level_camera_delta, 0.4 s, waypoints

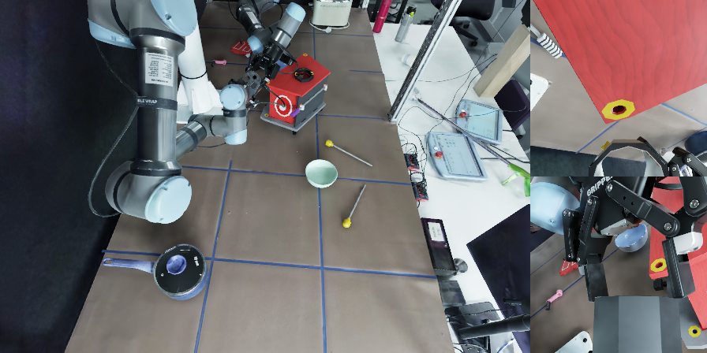R -68 778 967, 11 59 80, 74 49 -46, 66. L -33 748 995, -52 68 -52, 58 -18 -80, 88. Camera 1024, 1 82 57, 100 -1 0

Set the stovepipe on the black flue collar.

R500500500500500500459 L489512489500500500500
